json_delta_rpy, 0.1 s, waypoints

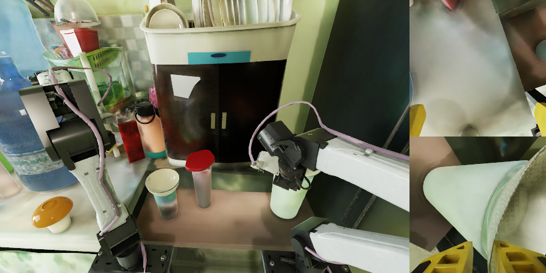R 193 -223 226, 57 -30 -76, 65 -39 65, 17. L 254 405 290, 24 -9 -97, -35 -94 0, 94. Camera -247 -6 633, 85 8 -52, 7 -100 -4

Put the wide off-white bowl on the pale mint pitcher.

{"right": {"position": {"x": -0.3, "y": -3.3, "z": 2.2}, "rotation": {"roll": -0.9, "pitch": -0.5, "yaw": -0.6}, "grip": 0.50}, "left": {"position": {"x": 0.6, "y": 0.0, "z": 0.3}, "rotation": {"roll": 0.4, "pitch": 0.4, "yaw": -0.6}, "grip": 1.00}}
